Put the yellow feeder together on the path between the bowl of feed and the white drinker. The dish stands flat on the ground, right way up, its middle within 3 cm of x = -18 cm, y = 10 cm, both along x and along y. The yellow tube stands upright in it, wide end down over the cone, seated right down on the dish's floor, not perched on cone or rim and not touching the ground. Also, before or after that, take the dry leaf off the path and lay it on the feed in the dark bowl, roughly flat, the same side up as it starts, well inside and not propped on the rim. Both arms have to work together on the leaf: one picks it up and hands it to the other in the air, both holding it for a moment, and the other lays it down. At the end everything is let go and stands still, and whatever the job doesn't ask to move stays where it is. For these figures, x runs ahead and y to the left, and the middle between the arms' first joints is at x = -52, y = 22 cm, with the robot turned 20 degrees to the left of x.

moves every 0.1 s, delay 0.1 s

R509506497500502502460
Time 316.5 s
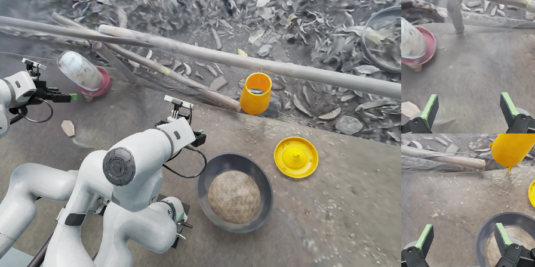C572 R468661301517587546594500465091e403620165 L341665344516589542594500465091e307619199

R518512493500504503460
R529520489500507505460
R539524487500509505460
R544527485500510505461
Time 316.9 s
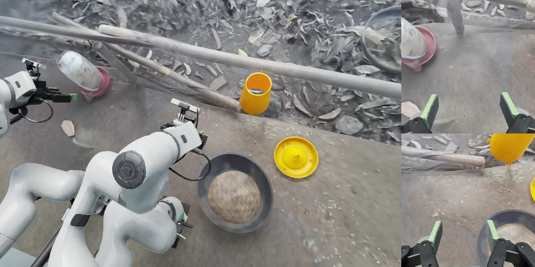C572 R471664300514588546592505462064e403619166 L341665344516589542594500465091e307619199

R536520489499507503471
R536521489499507502480
R538522488499507502490
R543526486499508503500
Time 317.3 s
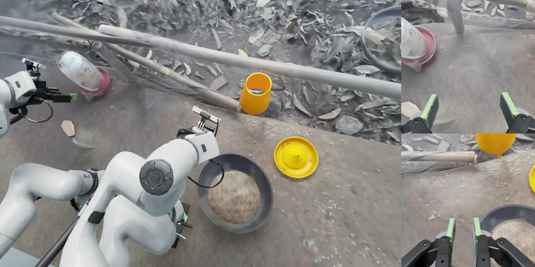C572 R480671296513588545588511453030e402616169 L341665344516589542594500465091e307619199

R535520488499506502500
R537521488498506502500
R539522487498507503500
R545525485498508504500
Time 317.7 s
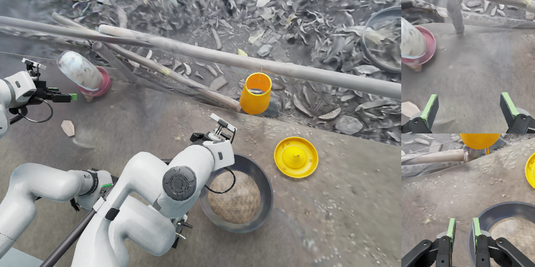C572 R489677293512589545583516447029e404612173 L341665344516589542594500465091e307619199

R537519487498506502500
R539519487498506502500
R542519487498506503500
R546522485498507504500
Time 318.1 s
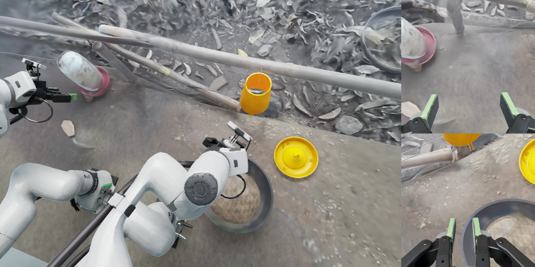C572 R497684290510589544578520441029e407608177 L341665344516589542594500465091e307619199

R539517488498505502500
R539518488498506503500
R540519489498507504500
R545522487499508505500
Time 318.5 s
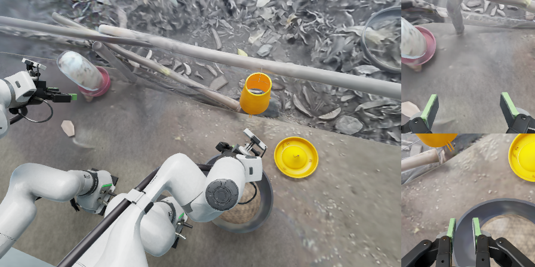C572 R507690285510590542572523435029e413604183 L341665344516589542594500465091e307619199

R536517491499506504500
R537518493499505504500
R539519494500506504500
R544522492500507505500
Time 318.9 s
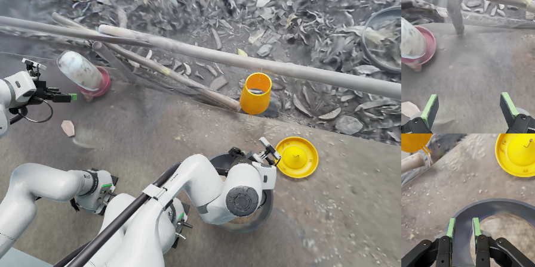C572 R516696281508591541565526429029e419600189 L341665344516589542594500465091e307619199

R536517494500505504500
R538519493499505504500
R540520493499506504500
R545523491499508504500
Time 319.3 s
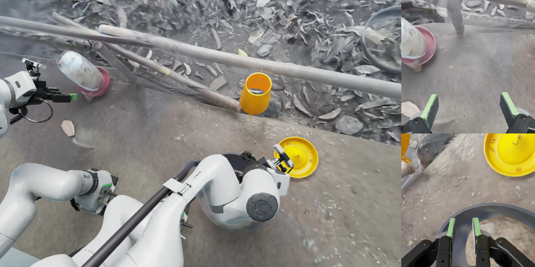C572 R524702278506591542558531425029e427597195 L341665344516589542594500465091e307619199

R537518493498506503500
R539519492498506503500
R541520491498506503500
R546523488498507504500
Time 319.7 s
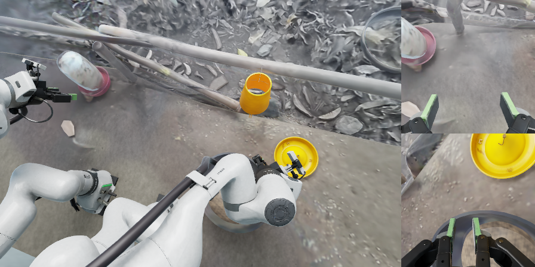C572 R533708275504591542550535421029e435595204 L341665344516589542594500465091e307619199

R538518490497505503500
R539518489496505503500
R540519490496505504500
R545523487496506505500
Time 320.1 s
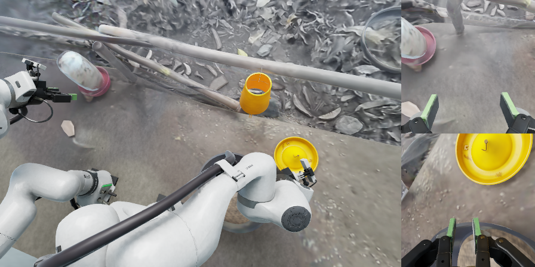C572 R542714272502590544541539418029e442595219 L341665344516589542594500465091e307619199

R539518488494503503500
R540523487493503503500
R541526487495505504500
R544528485497506506500
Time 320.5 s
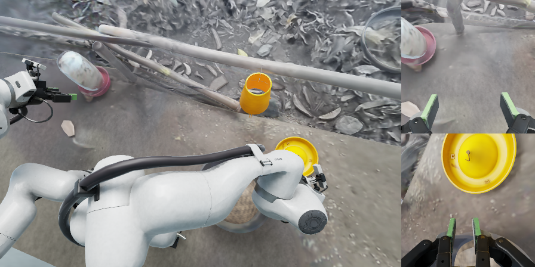C572 R551719269502591542534539414029e448599242 L341665344516589542594500465091e307619199

R535522486498504505500
R537523487498505505500
R539524489499506505500
R541524490500506506500
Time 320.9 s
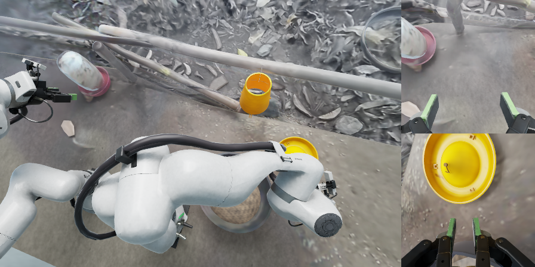C572 R560726265500592540526539411029e458606254 L341665344516589542594500465091e307619199

R535520492500505505500
R532519493500506505500
R529516496500506505500
R527513498501506505500
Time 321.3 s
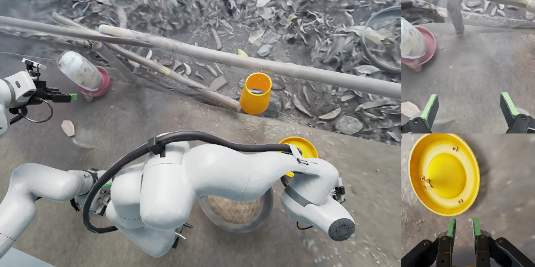C572 R568732261498592539520539410029e467614258 L341665344516589542594500465091e307619199

R525511498501505504500
R522509498501504504500
R519507499501504503500
R517505500502504503500
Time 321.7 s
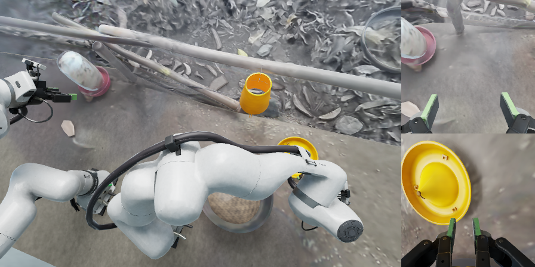C572 R573736259497592539515539409029e472619259 L341665344516589542594500465091e307619199

R516504501502503503500
R516504501502503503500
R516504501502503502500
R513503501502503502500
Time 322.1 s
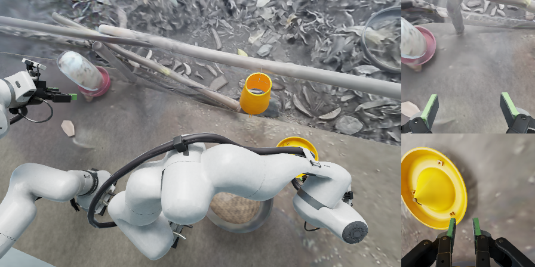C572 R576738258496592539513539409029e475622259 L341665344516589542594500465091e307619199

R510502502502502502500
R508500503
R507499504
R507498504
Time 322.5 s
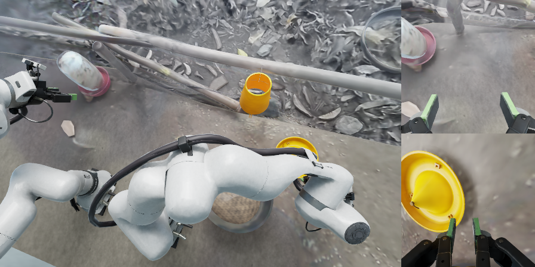C572 R577739258496592539512539409029e477623259 L341665344516589542594500465091e307619199

R507498504
R506498502
R504499501
R502500500
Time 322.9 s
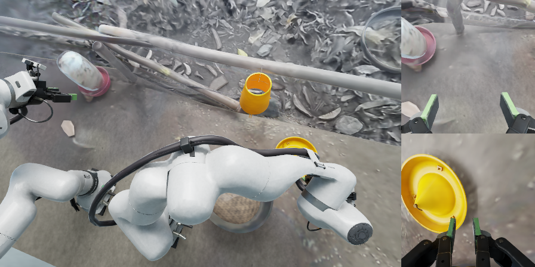C572 R579738259495591540510541409029e478624259 L341665344516589542594500465091e307619199

hold
hold
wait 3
R499511505
R498522510
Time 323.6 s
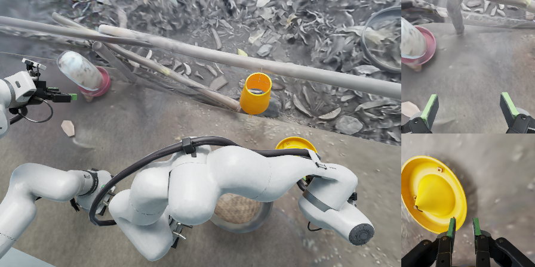C572 R579738259495591541510541409029e478625259 L341665344516589542594500465091e307619199

R499521508
R500525506
R502524505498500498500
R504523505498500497500
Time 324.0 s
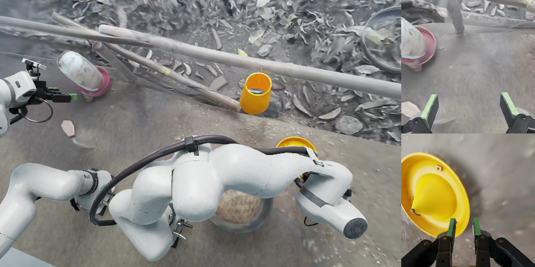C572 R577744263493591542509542410029e479627260 L341665344516589542594500465091e307619199

R504520504498500497500
R504517503498499497500
R505514501499499497500
R505512500499499497500
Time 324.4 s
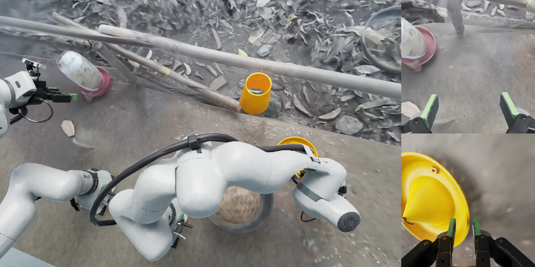C572 R577750265493591541508542409029e480630262 L341665344516589542594500465091e307619199

R505511500499499497500
R505511500499499497500
R504511500499499497500
R504509499499499497500
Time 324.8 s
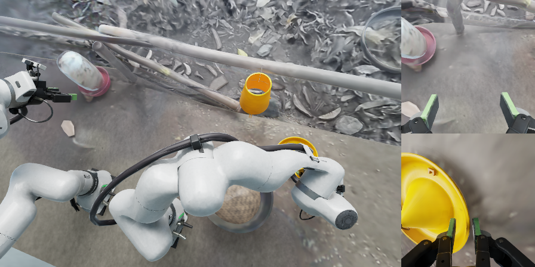C572 R577753266493591541508542409029e481631262 L341665344516589542594500465091e307619199

R504506498499498497500
R505503497499498496500
R505502497499498496500
R505501497499498496500
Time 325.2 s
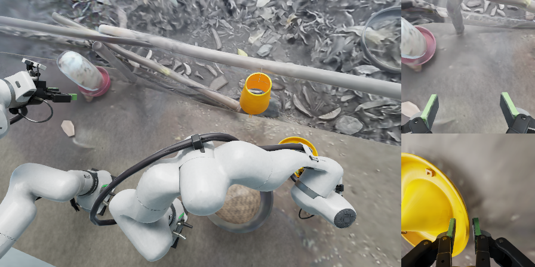C572 R577754267493591541507542409029e482632262 L341665344516589542594500465091e307619199

R504501497499498497500
R503501497499499497500
R501501498
hold
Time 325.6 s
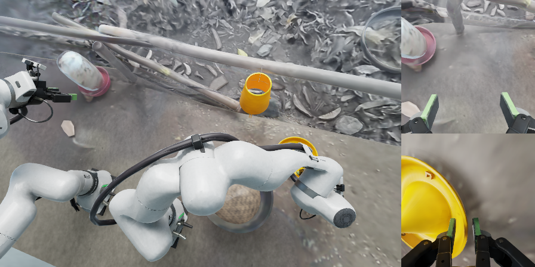C572 R578755266495591540509541409029e482632262 L341665344516589542594500465091e307619199

hold
R497500499
R497500499
R497500499
R498499500
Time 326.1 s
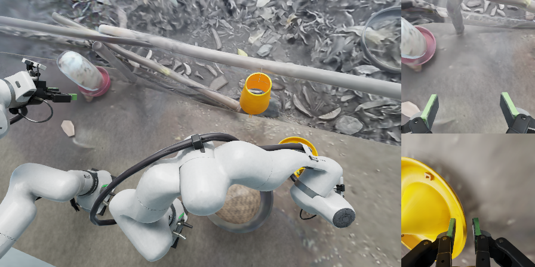C572 R579755266496592540510540409029e482632262 L341665344516589542594500465091e307619199

R498499500
R499498501
R499498501
R499498501500500500470
R499498501500500500470
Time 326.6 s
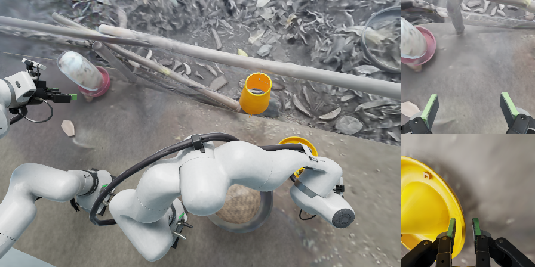C572 R578755265496592540510540409028e482632262 L341665344516589542594500465091e307619199

R499498501500500500472
R499498501500500500482
R499498501500500500492
R498500500500500501494
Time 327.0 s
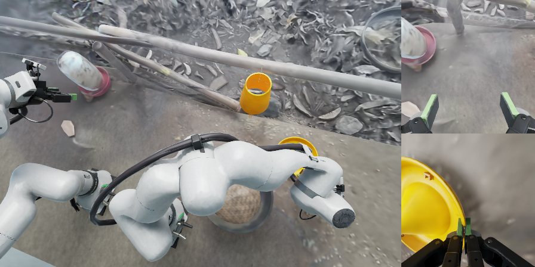C572 R579755266496591540510541409006e482632262 L341665344516589542594500465091e307619199

R498502499500499501494
R498503499499499501494
R498503499
R498502499
R498502499
R498502499
R498493500503499501494
R498483500507499502494
R491464503510494502494
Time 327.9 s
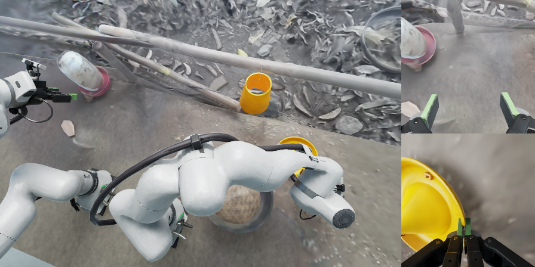C572 R578754266496591541510541409005e481631262 L341665344516589542594500465091e307619199

R486446505513489502495
R478436507511483502496
R471432509508479501500
R465433513505477500500
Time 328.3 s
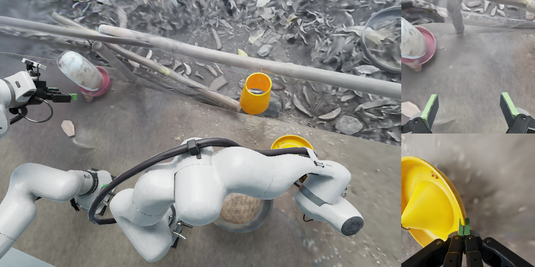C572 R574744268488587547519549415003e480626258 L341665344516589542594500465091e307619199

R460436515504476500500
R453442517503475500497
R448447518502475500497
R449456517502477500497
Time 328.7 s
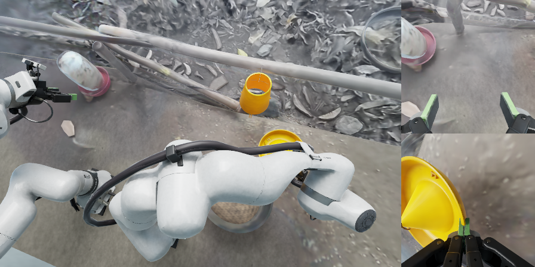C572 R563728272475586544540551424003e473616253 L341665344516589542594500465091e307619199

R450462515502480500497
R454467512503483500497
R454471511503484500497
R454473511502484500497
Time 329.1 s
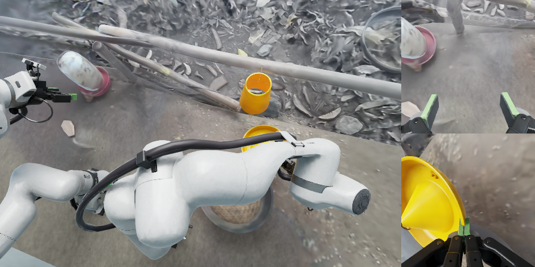C572 R549719278466586538556551435003e464608251 L341665344516589542594500465091e307619199

R453475511502484500497
R452477513502484500497
R452480513503485500497
R452482514503486500497
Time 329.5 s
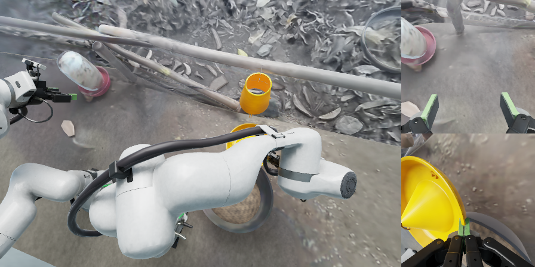C572 R535715282459586531567551446003e456603247 L341665344516589542594500465091e307619199

R452486514503486500497
R453488514502486499497
R455490514502486499497
R456493514502487498497
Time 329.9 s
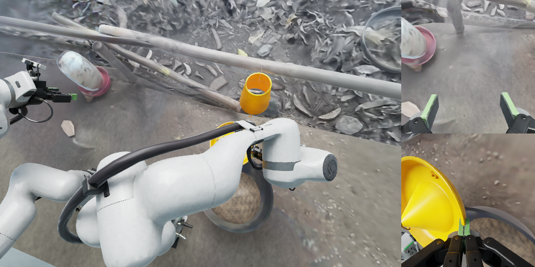C572 R520713287453585524574553458003e450599242 L341665344516589542594500465091e307619199

R457495514503487498497
R457496513503487498497
R457498513503486498497
R457500513502486498497
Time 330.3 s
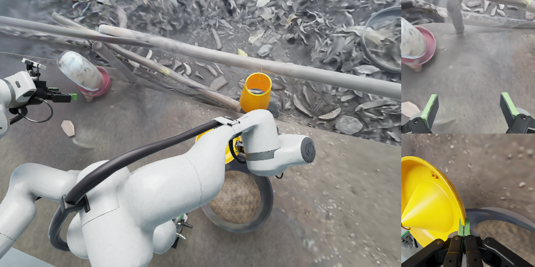C572 R506714292449585516579553470003e445596238 L341665344516589542594500465091e307619199

R458501514502486498497
R459504514502486498497
R460505514502486498497
R462506513502486499497
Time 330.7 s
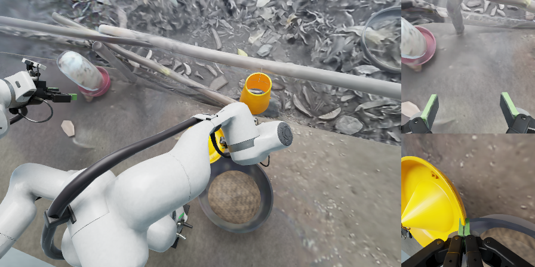C572 R492717296448585508583553484003e441595236 L341665344516589542594500465091e307619199

R463509513502485499497
R465512513502483499497
R471511511502485498497
R475514510502485498497
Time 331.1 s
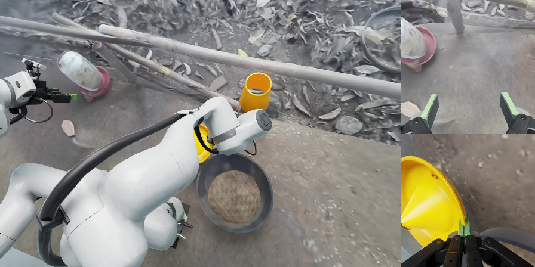C572 R478721300447585499585553500003e439595237 L341665344516589542594500465091e307619199

R478516510502484499497
R482518509501484499497
R486520509500485499497
R491522508500485499497
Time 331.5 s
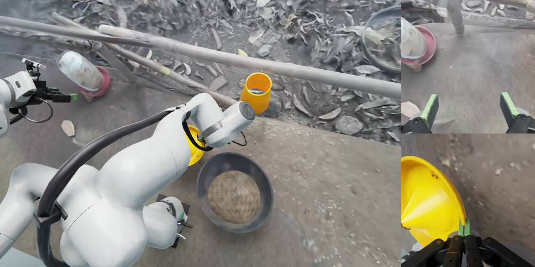C572 R469725303448585491583553516003e438595240 L341665344516589542594500465091e307619199

R494523507500485499497
R497523507500485499497
R499522507500485498497
R503522507500485498497
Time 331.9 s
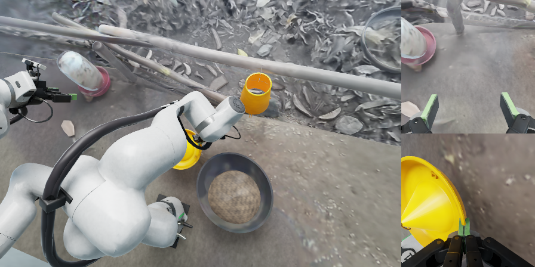C572 R463732303450585482579553530003e438597246 L341665344516589542594500465091e307619199

R506522508500485499497
R509524508500483499497
R512528508500481499497
R514530507500482499497
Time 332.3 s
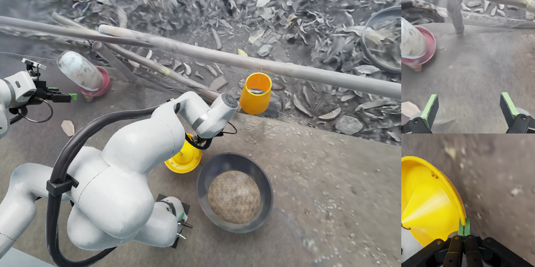C572 R461739303454585474573553544003e438599252 L341665344516589542594500465091e307619199

R515529507499485499497
R515526506499489499497
R515517507499493499497
R514514507500496499497
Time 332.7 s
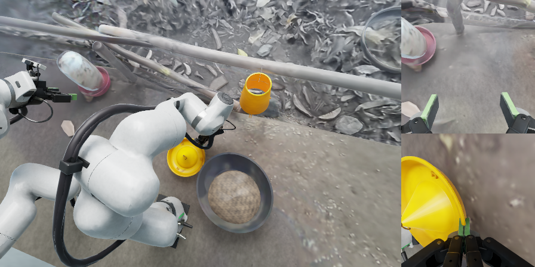C572 R462747302459585467565553554003e438602260 L341665344516589542594500465091e307619199

R514511508500497499497
R513510508500497499497
R512510507
R512511507500498498497
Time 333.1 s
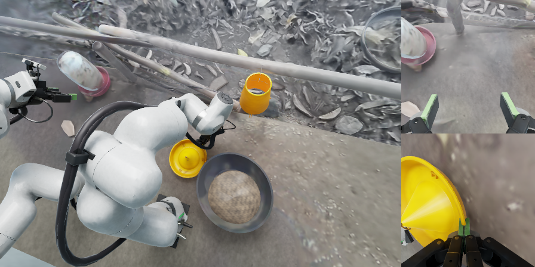C572 R463751302460585465562553557003e439604263 L341665344516589542594500465091e307619199

R513511506
R513510506500498499497
R512507507
R512504507
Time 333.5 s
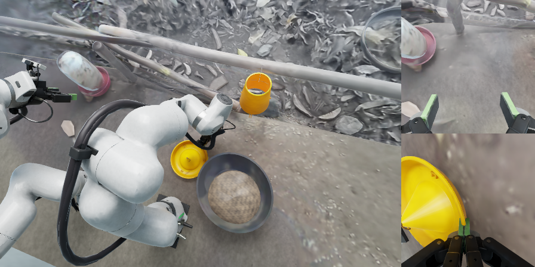C572 R463753302461585464561553559003e439606265 L341665344516589542594500465091e307619199

R512503507
R512502507
R512502507
R512502507
R511502506
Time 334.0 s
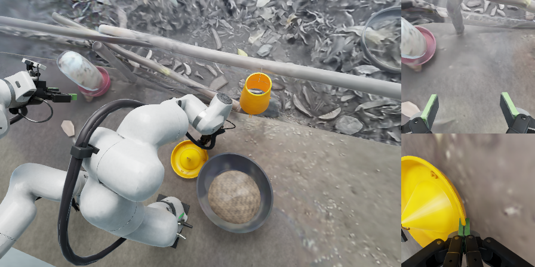C572 R464754303462585464561553560003e439606266 L341665344516589542594500465091e307619199

R509501504
R506501502
R504501501
hold
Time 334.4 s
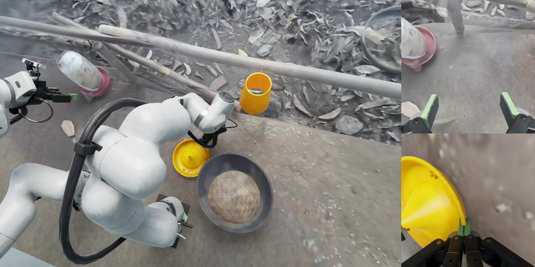C572 R466754304462585464561553559003e440607267 L341665344516589542594500465091e307619199

hold
hold
hold
R500499500500500500527
R500498501500500500527
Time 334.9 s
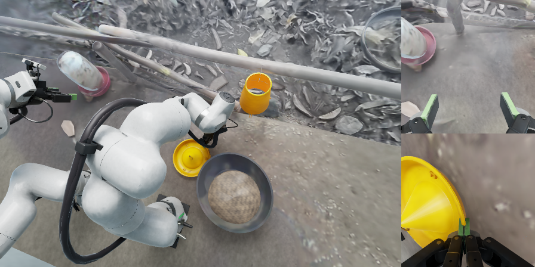C572 R466754304462585464561553559003e440607268 L341665344516589542594500465091e307619199

R500496501500500500526
R499494501500500500516
R500483502500500500507
R502472503
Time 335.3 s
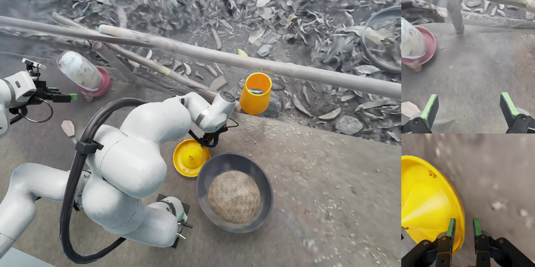C572 R468754305463585464561552559030e440607267 L341665344516589542594500465091e307619199

R504450505503504501500
R506430506506509501500
R507418505512514501500
R507413502515519501500
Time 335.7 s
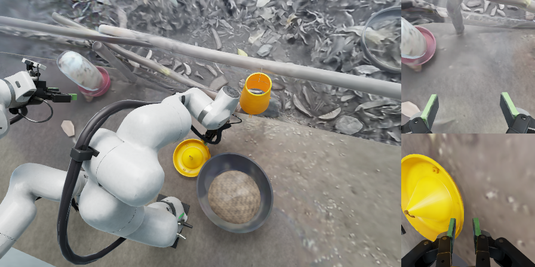C572 R472745308463587468563549560029e440604262 L341665344516589542594500465091e307619199

R507413499518521502500
R505416496519523503500
R505420497520523504500
R506422500520523504500
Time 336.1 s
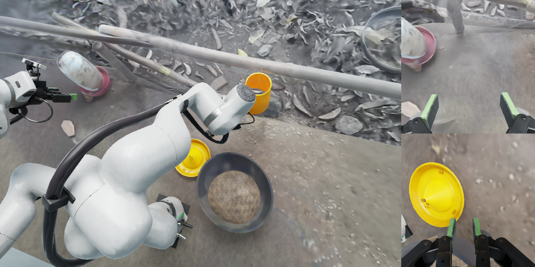C572 R482721310461592490574537556029e438596243 L341665344516589542594500465091e307619199

R510425504520523505500
R514428507520523505500
R519432512520522505500
R525434517520522505500
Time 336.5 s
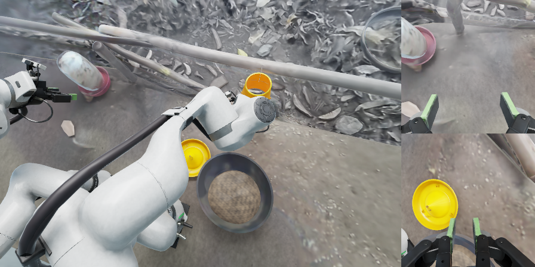C572 R492700312462591517584527546029e435593226 L341665344516589542594500465091e307619199

R531437525520521505500
R535441531520521505500
R539446537520521504500
R541450541519521504500
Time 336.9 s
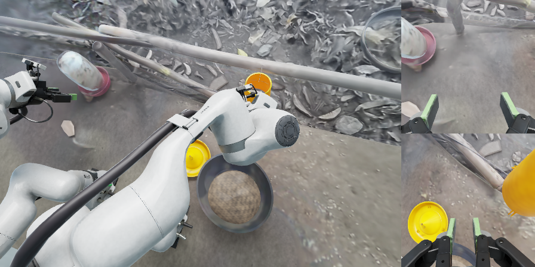C572 R504682318467584543592520534029e434593219 L341665344516589542594500465091e307619199

R534462536515517504500
R525474530511513504500
R516483525508510504500
R511488522506507504500
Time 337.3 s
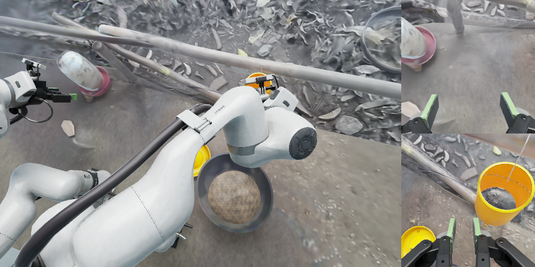C572 R516671326474576560596515522029e436593221 L341665344516589542594500465091e307619199

R507489519506506504500
R505490516505505504500
R503491515505504504500
R502491514505504503500
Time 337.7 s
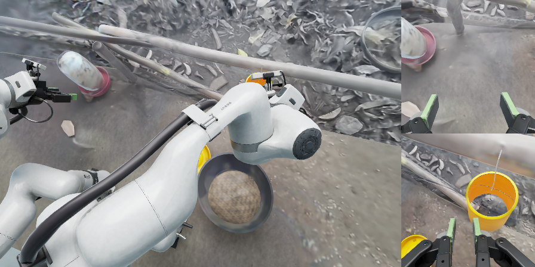C572 R520669329477573564597515517029e437593223 L341665344516589542594500465091e307619199

R502491514505504503500
R501491514505504503500
R499493512504503503500
R497494510503502503500
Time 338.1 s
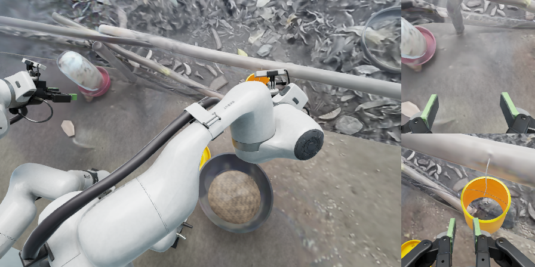C572 R522667331479572566598515515029e437593224 L341665344516589542594500465091e307619199

R496495509503501503500
R495496509503501503500
R495496509503501503500
R494496509503501503500
